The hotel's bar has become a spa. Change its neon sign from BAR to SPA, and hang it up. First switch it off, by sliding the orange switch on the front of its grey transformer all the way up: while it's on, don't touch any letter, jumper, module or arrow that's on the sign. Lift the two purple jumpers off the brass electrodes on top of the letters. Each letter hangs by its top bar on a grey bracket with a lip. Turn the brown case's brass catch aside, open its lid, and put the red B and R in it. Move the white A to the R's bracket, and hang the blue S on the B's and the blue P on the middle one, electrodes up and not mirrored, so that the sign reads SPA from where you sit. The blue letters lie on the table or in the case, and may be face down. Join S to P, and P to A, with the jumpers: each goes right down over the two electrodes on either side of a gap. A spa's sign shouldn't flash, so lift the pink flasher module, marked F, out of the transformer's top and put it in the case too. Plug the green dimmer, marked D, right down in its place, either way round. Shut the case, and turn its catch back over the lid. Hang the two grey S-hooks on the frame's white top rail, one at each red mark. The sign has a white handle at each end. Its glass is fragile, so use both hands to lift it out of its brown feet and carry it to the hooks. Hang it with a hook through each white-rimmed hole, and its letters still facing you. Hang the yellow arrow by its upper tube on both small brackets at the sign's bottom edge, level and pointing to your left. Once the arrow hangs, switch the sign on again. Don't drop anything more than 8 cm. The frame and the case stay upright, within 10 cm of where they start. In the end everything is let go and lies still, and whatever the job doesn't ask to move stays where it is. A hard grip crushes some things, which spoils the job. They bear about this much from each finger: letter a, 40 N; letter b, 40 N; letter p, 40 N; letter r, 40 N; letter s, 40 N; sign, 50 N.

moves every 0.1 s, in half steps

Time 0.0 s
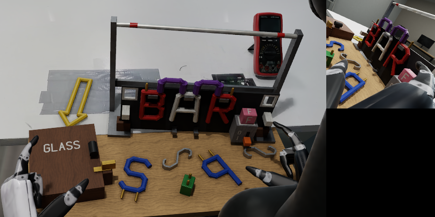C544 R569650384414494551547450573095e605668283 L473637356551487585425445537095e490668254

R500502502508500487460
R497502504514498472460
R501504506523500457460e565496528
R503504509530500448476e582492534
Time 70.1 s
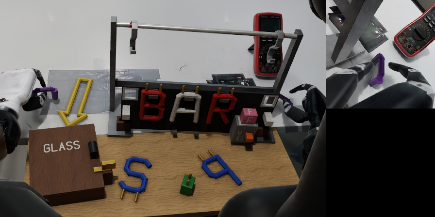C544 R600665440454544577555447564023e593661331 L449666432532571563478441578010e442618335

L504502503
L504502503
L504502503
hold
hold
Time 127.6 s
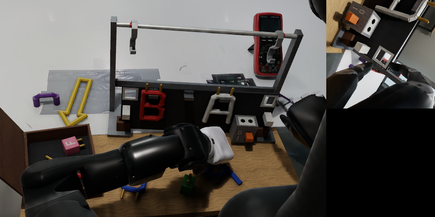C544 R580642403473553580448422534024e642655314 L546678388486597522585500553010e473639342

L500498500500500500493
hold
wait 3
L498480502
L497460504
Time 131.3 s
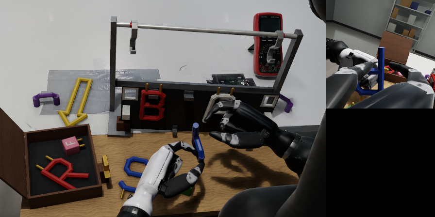C544 R538636381406497467469471591024e617662323 L538650373595503532470471591010e490672278

R480502497500502500500
R476502496
R480500497
R486500498
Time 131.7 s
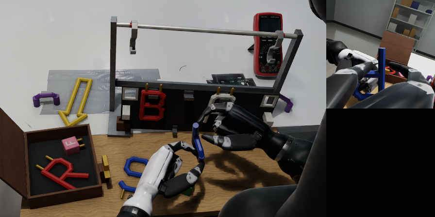C544 R535637380406498467469472591024e615663323 L538650373595503532470471591010e490672278

R488500500
R486500500
R484500498
R488498498
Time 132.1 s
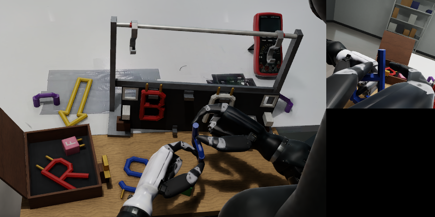C544 R532637379406498467469472591024e613663323 L538650373595503532470471591010e490672278

R494498501
hold
hold
hold
hold
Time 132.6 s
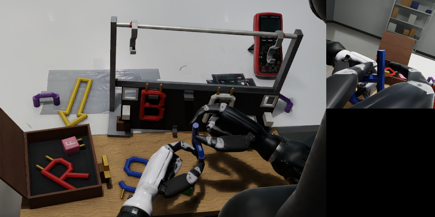C544 R532637379406497467469472591024e612664323 L538650373595503532470471591010e490672278

hold
hold
hold
R502500500500502500474
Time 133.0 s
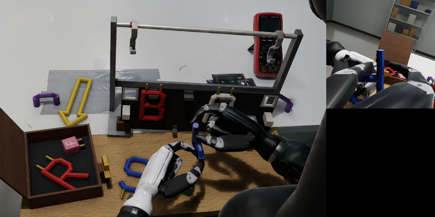C544 R532637379405498468470472591018e612664323 L538650373595503532470471591010e490672278

R502500500500502500474
R500500498500500502493
R500498498502500502493
R500500500500500500493
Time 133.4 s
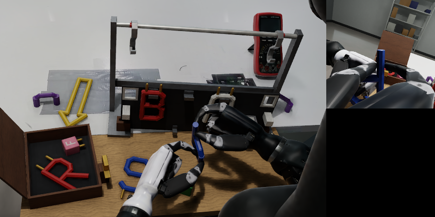C544 R531637380405497468470471591011e612664323 L537650373595502532470470591010e490672278

hold
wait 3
L502500500500500502522
L500500500500500502522
L500500500500500500514
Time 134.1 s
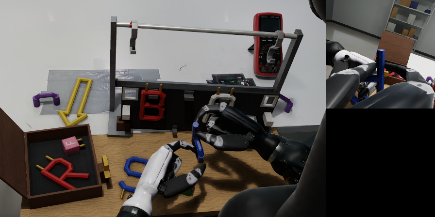C544 R531637379405497468470471591011e612664323 L537650373595503532470471591021e490672278

L500500500502500500505
hold
hold
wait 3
L490500497
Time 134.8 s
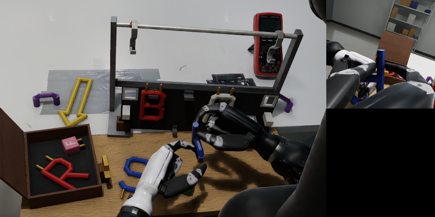C544 R531637379405497468470471591011e612664323 L538650373595502532470470591022e489672277

L481498495
L457504488
L438508483
L416504479504484513500
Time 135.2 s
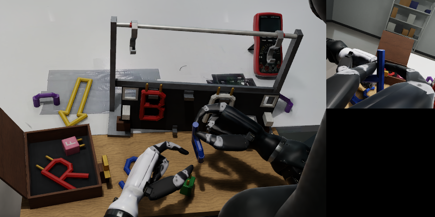C544 R531637379405497468470471591011e612664323 L531650372594501533469470590022e485672275

L406494478509472522500
L412482477511466522500
L422476480511464524500
L450480484510474518500
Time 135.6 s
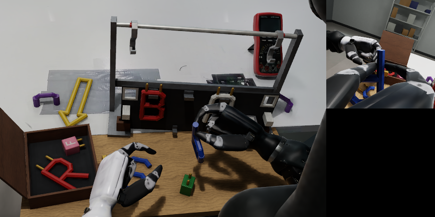C544 R531637379405497468470471591011e612664323 L514646368583512554456456578022e482670266

L469488489506482511500
L487498494503492507500
L494498497
R500500502511500494494
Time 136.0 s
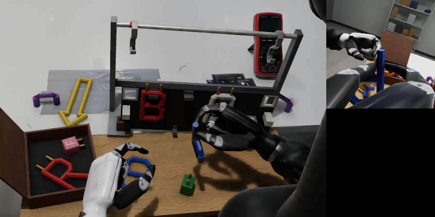C544 R531637380405498468470471591011e612663323 L512645367580514559454453575022e482670263

R500500502522500485494
R499502506538502473494
R499502510549502467494
R498504512556500464494
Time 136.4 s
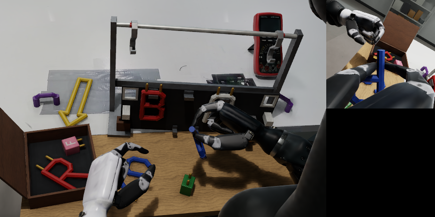C544 R531639380406520471465458584011e615661327 L512645367580514559454453575023e482670263

R498506514559500460494
R498508516559502460494
R497506518559502460494
R495510518557502460494
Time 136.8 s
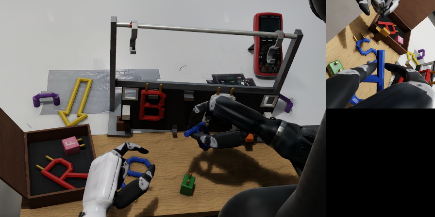C544 R531643384420559492449439561011e620656335 L511645367580514559454452575023e482670263

R496510516557500460494
R494512515557498460494
R493512517557500460494
R493512519557500460494
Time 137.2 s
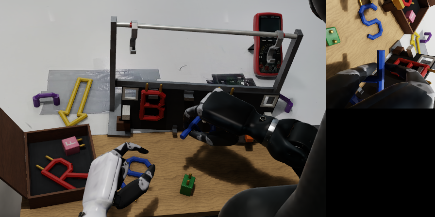C544 R530646388437576517434437540011e621652340 L511645367580514559454452575023e482670263

R491514517555500460494
R491516521555500458494
R489516521555500460494
R489514523555500460494
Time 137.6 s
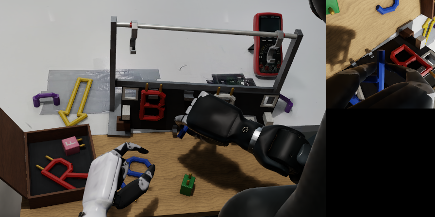C544 R529651393464577553415450515011e619649345 L511645367580514559454452575023e482670263

R489518523555500458494
R488516525555500460494
R490516527553500459494
R489514531553500459494
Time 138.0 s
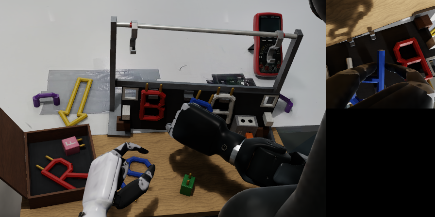C544 R528654398485558580404474501011e616647349 L511645367580514559454452575023e482670263

R489512533553502459494
R491510531548502463494
R490508527541500468494e480478527
R493504521530500476494e486478524
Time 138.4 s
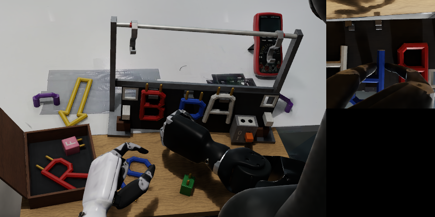C544 R527657403496534594400497497011e613645352 L511645367580514559454452575023e482670263

R495496518523502483494
R498494512511502494494
R495498503
hold
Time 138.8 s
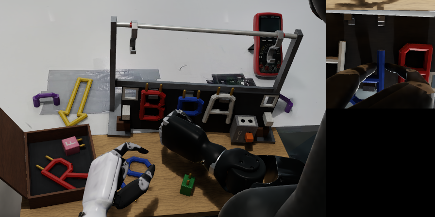C544 R527657405499526597400504498011e611643354 L511645367580514559454453575023e482670263

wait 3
R499498506500498502494
R500500512499498504494
R502502516499498506494
R502500512
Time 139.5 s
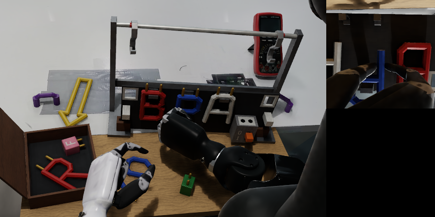C544 R526657407497526597400501497011e611643354 L511645367580514559454453575023e482670263

R502500512
R502500514
R502498516
R502498516
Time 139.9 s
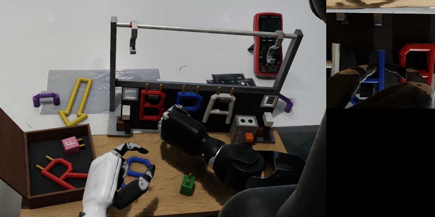C544 R526657409497526597400501497011e611642355 L511645367580514559454453575023e482670263

R500498516
R499498518
R500498512
R501504504
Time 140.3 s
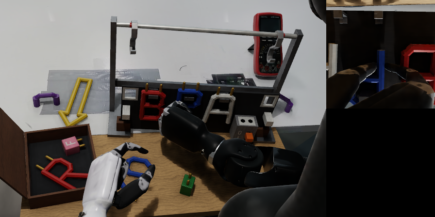C544 R526657412498526597400501497011e611642355 L511645367580514559454452575023e482670263

R498510500
R498512498
R498512498
R499516496
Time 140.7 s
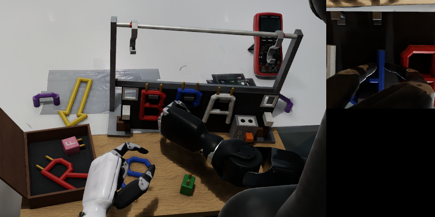C544 R526658412498525597400500497011e610642355 L511645367580514559454452575023e482670263

R501516496
R501512496
R500504498
hold
R500504498
R500504498
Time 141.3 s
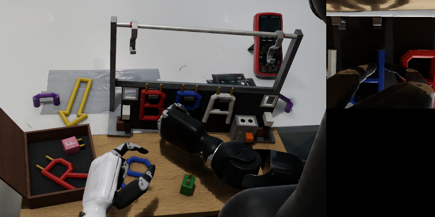C544 R526659412497525597400500497011e610643355 L511645367580514559454452575023e482670263

hold
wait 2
R500502498500498500522
R500502498500498500522
R502500500500500500515
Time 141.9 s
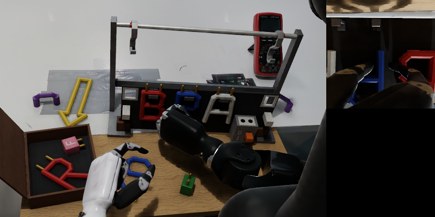C544 R525659412496525597400500496023e610643354 L511645367580514559454452575023e482670263

R500500500500500500505
hold
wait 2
L501502504506500513500
L503506509512502526500
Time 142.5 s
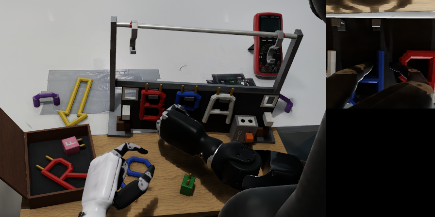C544 R525659412496525597400500496024e610643354 L511646367578518559456448573023e481670264

R503498490 L504506515520504543500
R503496480 L505506521526504554500
R506494458 L506504525530506559500
R505492442 L510506528528506559500
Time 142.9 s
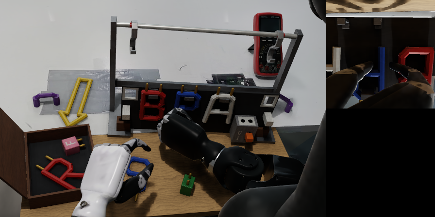C544 R526658407497525597400500497024e612644353 L512648371569537563483424563023e473668270

R516492444485504518500 L509506532528506559500
R529492452472508536500 L511506532530508559500e435478559
R553492469463512547500 L511508534530508559500e428474562
R564494479458512550500 L511510536527506561500
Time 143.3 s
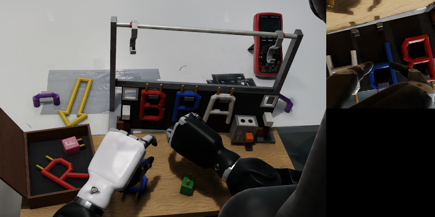C544 R532656398493543590403475504024e618648346 L514651377552550569521414547023e463665280

R578492495460512551500 L512508540527506561500
R580492504460512551500 L512506540528506559500e456472566
R583494514460514551500e554522437 L512508542530508559500e453466570
R579492516462512551500e540526433 L510508544529506561500
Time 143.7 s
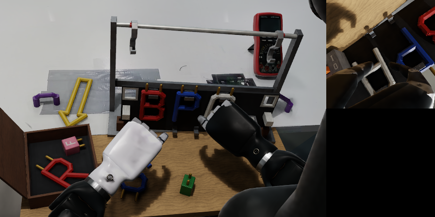C544 R544653400481559578417448520024e628651338 L516653383534554577553422531023e456661290

R561500509465512545500 L509508546527506561500
R548504505468510538500 L511508546527506561500
R526500500477506529500 L509512548527506563500
R518496501487504520500e491520468 L511512548525506560500e477456575
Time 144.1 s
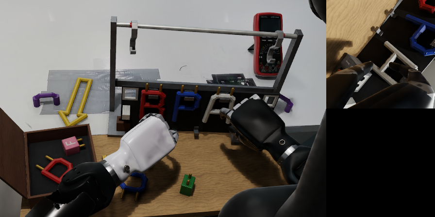C544 R554653402467569565437433539024e631654330 L518657393512546588586451514023e452655303

R506498499495502509500e484522471 L509510550525506560500e477450575
R501502496 L505506551529506563500
R497504495 L503502547526504554500
L504504539522504546500
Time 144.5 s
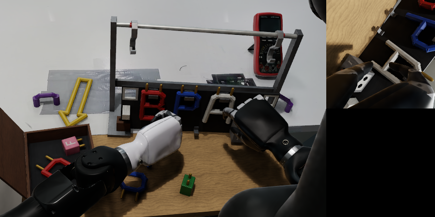C544 R554653402466569564439432541024e630656327 L519659400500533594598484506023e450648314

L505502531515502533500e495462548
L505500523509502522500e492464541
Re491506493 L500494514506502513500
Re491506493 L497494508503498505500
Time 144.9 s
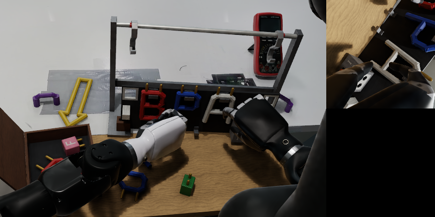C544 R554653402466569564439432540024e629657327 L519659405497526597600500504023e449643321

L499500504
hold
hold
hold
L502500512500502500500
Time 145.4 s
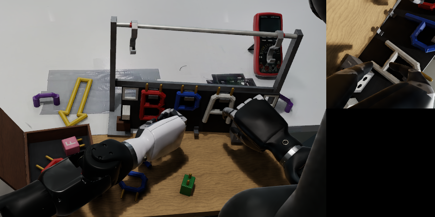C544 R554653401465569564439432540024e629657326 L518659405495526597600501505023e449643321

L503502521
L505500523502504498500
L511498518
L508500513e502488516
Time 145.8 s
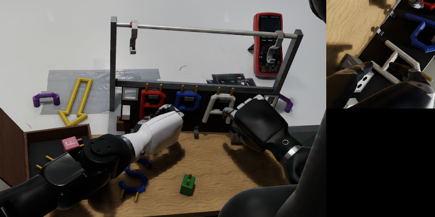C544 R554653401465569564439432540024e629657326 L518660409496525597600501504023e450642323

L508498511e501486518
L506498513
L502500516
L502500512
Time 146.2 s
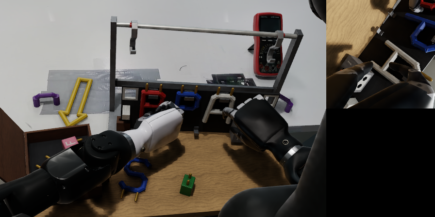C544 R554653401465569564439432540024e629657326 L518660412496524597600501504023e450640326

L507498505
L510498499
L508498499
L508498499
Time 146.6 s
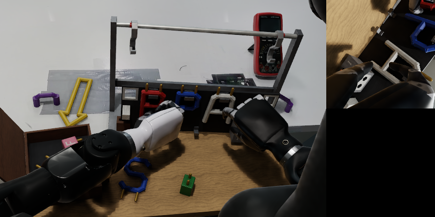C544 R554653401465569564439432540024e629657326 L518660412496524597600501504023e450640326

L506498499
L504498501
hold
hold
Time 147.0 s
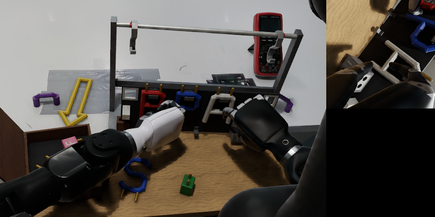C544 R554653401465569564439432540024e629657326 L519660412497524597600501503023e450640326

hold
hold
L500502500500500500474
L500500500500500500474
L500500500500500500493
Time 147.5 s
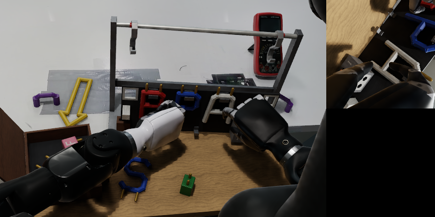C544 R554653401465569564439432540024e629657326 L519660412497525597600500503010e450640326

L500500500500500500493
L500500500500500500493
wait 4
L498488500
L498476498
L496480473
L491490450501498504493
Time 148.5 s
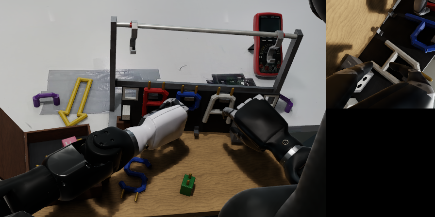C544 R554653401465569564439432540024e629657326 L520657410498524597600500502010e450639326

L487502450487488494493
L479510463472476486493
L474502472463468478493e488490496
L474498470457464473493e487482506
